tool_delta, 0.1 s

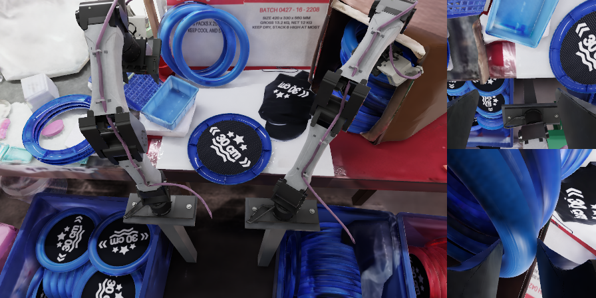R 408 598 699, 26 91 31, -80 39 -46, 37. L -254 561 598, 4 90 43, 100 -1 -8, 87. Camera 872, -3 84 53, 100 4 0

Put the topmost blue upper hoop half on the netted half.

R497503489505500501463 L500500500
